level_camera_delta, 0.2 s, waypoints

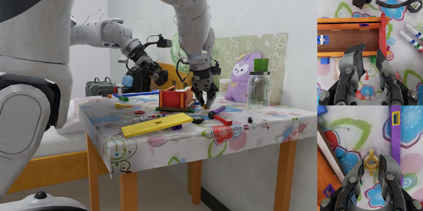R 175 182 898, 21 94 27, 81 -1 -58, 24. L 13 98 917, 67 70 -22, -31 0 -95, 18. Camera 207, 0 20 98, 100 0 0

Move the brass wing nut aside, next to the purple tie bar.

R499508504500500500488 L500500500500500500501
